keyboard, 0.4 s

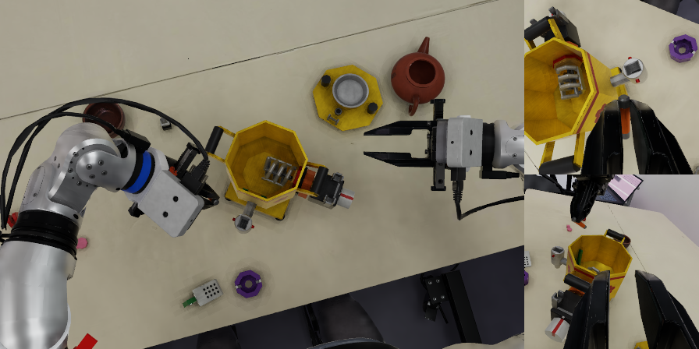R 130 615 171, -98 19 6, 1 -27 96, 18. L -65 672 117, 67 73 -15, -56 35 -75, 7. Camera 833, 0 98 21, 100 0 0

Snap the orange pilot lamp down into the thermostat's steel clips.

R> a19 r17 s11 i5 q7 j7 x1 L> d48 r47 w12 k8 q6 l28 x7
